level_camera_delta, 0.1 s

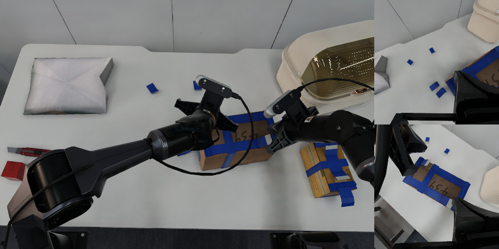R 235 628 290, -31 87 38, 77 -1 64, 0. L 72 641 354, 20 74 64, 92 9 -39, 0. Camera 845, 1 90 43, 100 -2 0

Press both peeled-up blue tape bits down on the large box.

R500500500 L522491492498495490500
